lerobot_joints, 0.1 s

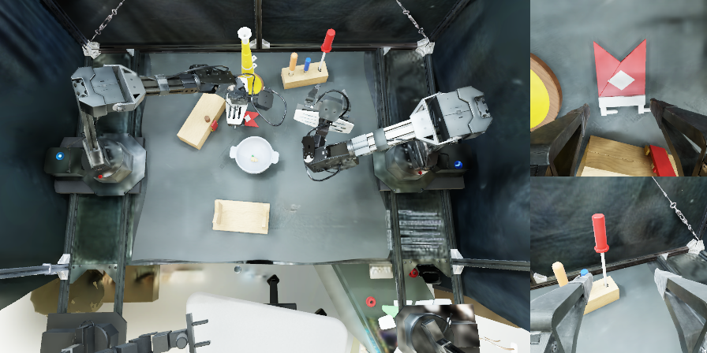R joints 10 6 28 -67 107 131, 145 -195 244, 95 -28 -15, -28 -96 -1, 59. L joints 24 24 9 -5 52 33, 169 61 31, -2 -11 -99, -99 12 0, 60. Camera -266 -8 1058, 21 -1 -98, -1 -100 1
{"right_j1.pos": 9.6, "right_j2.pos": 6.0, "right_j3.pos": 27.9, "right_j4.pos": -66.8, "right_j5.pos": 106.6, "right_j6.pos": 130.8, "right_grip.pos": 98, "left_j1.pos": 23.8, "left_j2.pos": 23.6, "left_j3.pos": 9.1, "left_j4.pos": -4.5, "left_j5.pos": 51.8, "left_j6.pos": 32.7, "left_grip.pos": 99}

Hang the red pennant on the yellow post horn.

{"right_j1.pos": 9.6, "right_j2.pos": 6.0, "right_j3.pos": 27.9, "right_j4.pos": -66.8, "right_j5.pos": 106.6, "right_j6.pos": 130.8, "right_grip.pos": 100, "left_j1.pos": 23.6, "left_j2.pos": 23.8, "left_j3.pos": 9.1, "left_j4.pos": -4.7, "left_j5.pos": 51.6, "left_j6.pos": 32.8, "left_grip.pos": 100}
